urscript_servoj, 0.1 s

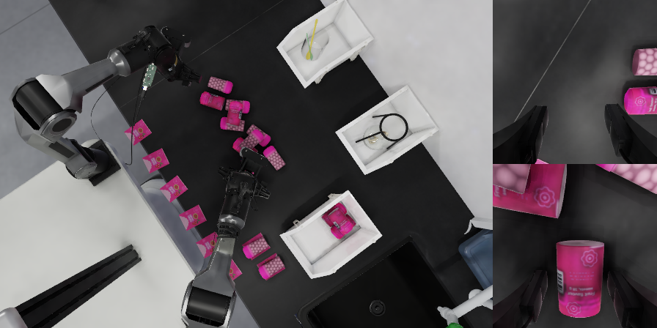R joints 40 126 -94 0 60 12, 340 -10 15, 6 4 -100, 49 -87 0, 56. L joints 7 107 -75 2 63 -28, 352 348 77, 2 4 -100, 56 -83 -2, 51. Camera 336 -26 935, 4 6 -100, 82 -57 0
servoj([0.7006, 2.1961, -1.6468, -0.0001, 1.0509, 0.2165]) # right
rq_move(111) # right
servoj([0.1281, 1.8658, -1.3175, 0.0345, 1.1025, -0.4926]) # left
rq_move(122) # left

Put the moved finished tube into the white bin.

servoj([0.7006, 2.1961, -1.6465, -0.0001, 1.0494, 0.2165]) # right
rq_move(113) # right
rq_move(120) # left
